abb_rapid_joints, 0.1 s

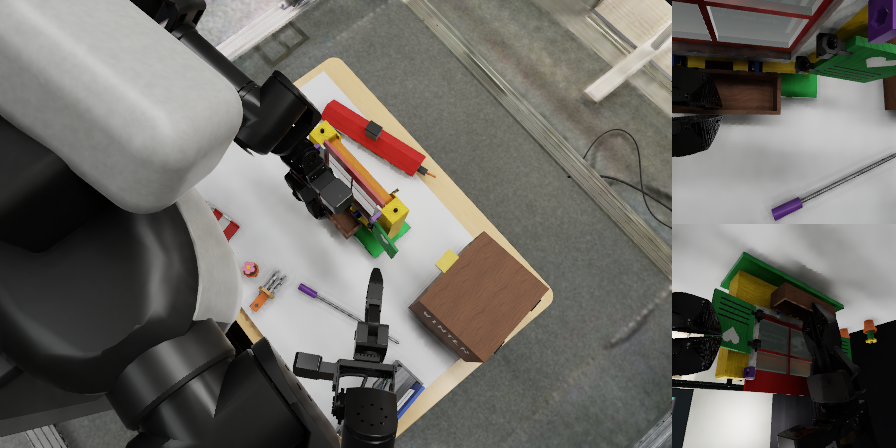R joints -2 -68 73 -107 52 15 -31, 270 -166 172, 67 66 -34, 24 24 94, 0. L joints -43 32 -88 -103 24 56 -17, 287 11 69, 2 -34 -94, -100 -4 -1, 4. Camera 117 -236 1142, 15 19 -97, 78 -62 0
T_ROB_R: MoveAbsJ [-1.9,-68.2,73.0,-107.1,52.4,14.7,-31.1], vmax, fine, tool0;
T_ROB_R: g_MoveTo 0.0;
T_ROB_L: MoveAbsJ [-43.1,32.1,-87.9,-103.1,24.2,56.4,-17.3], vmax, fine, tool0;
T_ROB_L: g_MoveTo 3.9;

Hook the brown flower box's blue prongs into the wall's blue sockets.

T_ROB_L: MoveAbsJ [-42.7,31.7,-88.2,-101.8,23.8,55.3,-17.2], vmax, fine, tool0;
T_ROB_L: g_MoveTo 0.0;
